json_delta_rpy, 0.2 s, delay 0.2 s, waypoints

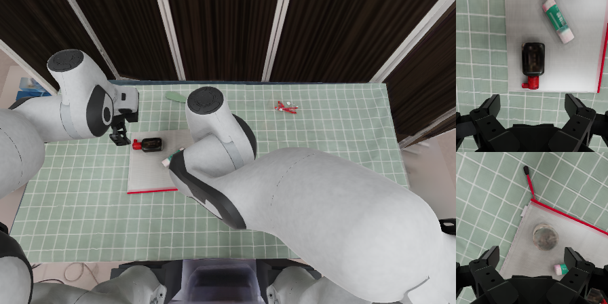R 395 18 156, 0 1 -100, -47 89 1, 85. L 484 293 156, 1 0 -100, -100 -9 -1, 84. Camera 147 -24 880, 34 -1 -94, 1 -100 1

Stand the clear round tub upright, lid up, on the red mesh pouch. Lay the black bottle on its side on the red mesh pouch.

{"right": {"position": {"x": -0.8, "y": -10.7, "z": 14.3}, "rotation": {"roll": -0.2, "pitch": 0.1, "yaw": -0.1}}, "left": {"position": {"x": -2.1, "y": 9.0, "z": 14.3}, "rotation": {"roll": 0.3, "pitch": 0.4, "yaw": 0.3}, "grip": 0.98}}
